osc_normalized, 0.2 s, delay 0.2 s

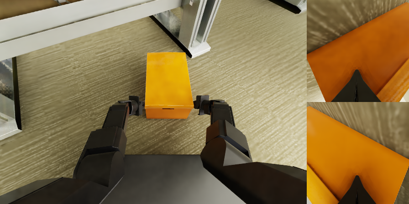R 602 -191 104, 54 54 -65, -77 1 -63, 0. L 601 75 100, 53 -55 -65, 77 0 63, 0. Base. Camera 220 25 777, 50 0 -87, 0 -100 0

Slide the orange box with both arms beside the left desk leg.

[0.003, -0.002, 0.004, -0.009, -0.003, -0.002, 1.00, 0.000, -0.013, -0.001, -0.008, 0.008, 0.006, 1.00, 0.000, 0.000, 0.000]
